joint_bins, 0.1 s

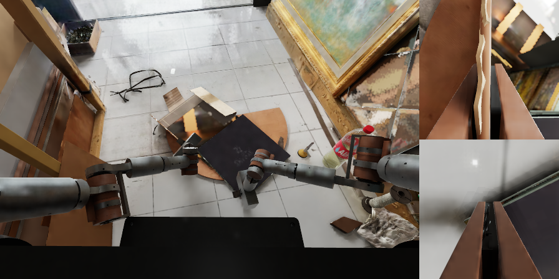R joints -58 84 19 -55 37 63 -39, 419 -146 27, 0 2 -100, 98 20 0, 0. L joints -116 -109 146 -25 28 56 -138, 660 132 80, 53 19 -82, 69 -66 30, 2. Torso joints 22. Base. Camera 154 -2 961, 53 1 -85, 1 -100 -1

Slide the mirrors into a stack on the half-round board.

128 128 128 128 128 128 128 0 128 126 129 130 129 128 126 0 128 128 128 128
